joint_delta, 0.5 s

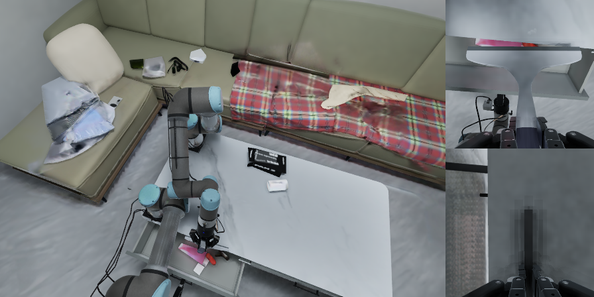R joints 14 -18 72 -56 -77 -89, 276 -574 57, 0 100 -3, 1 3 100, 11. L joints 22 -69 97 -149 -100 14, 351 -386 392, 3 -54 -84, 100 8 -2, 28. Camera 463 -425 1453, -16 46 -87, 94 33 0

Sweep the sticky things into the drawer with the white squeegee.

R500500500500500500489 L579450508784569432472
